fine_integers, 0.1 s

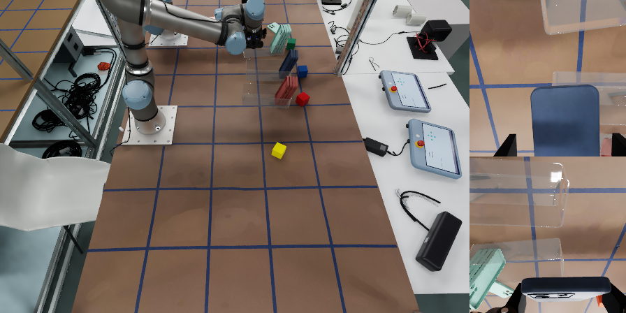R 505 -15 228, -2 57 -82, -100 -3 0, 74. L 498 65 226, -1 -34 -94, 100 -1 0, 88. Camera 431 -1136 1006, -1 50 -87, 100 -1 -1
50504,-1511,22808,-19075,18560,5923,7352,49803,6525,22618,20477,20275,-3605,8757

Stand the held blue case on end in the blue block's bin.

53850,-4266,22350,-22851,16921,4960,5021,49838,12543,24531,23903,17126,-3714,8810
